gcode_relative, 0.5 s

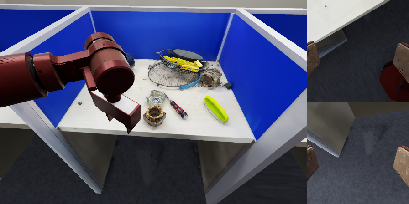R 531 -159 -197, 70 43 -57, 23 -89 -39, 74. L 734 113 116, 15 6 -99, -53 -84 -14, 74. Base. Camera 432 0 514, 71 0 -70, 0 -100 0

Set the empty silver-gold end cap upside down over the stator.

T1 G91 G1 X63.3 Y92.9 Z225.3 A28.5 B-20.7 C-15.1 S74.0
